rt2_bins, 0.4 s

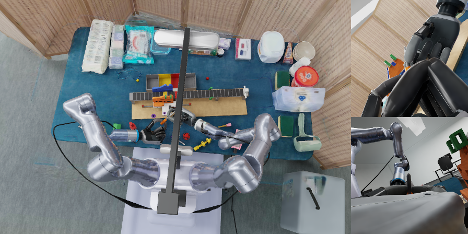R 278 60 130, -22 91 36, 81 37 -45, 5, tips -9 104 108, -23 119 131, -28 81 85, -45 82 78, -63 85 73. L 261 79 112, 87 -49 11, -24 -60 -76, 18, tips -5 94 117, 14 116 145, 16 84 79, 34 89 74, 51 87 66. Camera -70 -10 1304, 29 3 -96, 9 -100 0

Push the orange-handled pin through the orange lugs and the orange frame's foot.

0 128 128 128 127 129 128 218 128 128 128 128 128 128 128 128 128 128 128 128 128 128 128 128 128 128 128 129 128 255 128 129 126 128 126 127 128 128 128 128 128 128 128 128 128
